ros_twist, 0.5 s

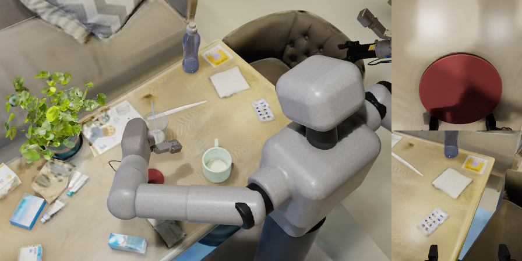R 260 -433 317, 76 31 -57, 39 -92 1, 70. L 432 282 14, 1 8 -100, -100 10 0, 58. Camera -311 648 1521, 44 -36 -83, -64 -77 0

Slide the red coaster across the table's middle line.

right_twist: {linear: {x: 0.000, y: 0.000, z: 0.000}, angular: {x: 0.00, y: 0.00, z: 0.00}}
right_gripper: {position: 0.070}
left_twist: {linear: {x: 0.005, y: -0.051, z: 0.000}, angular: {x: 0.00, y: 0.00, z: 0.00}}
left_gripper: {position: 0.057}
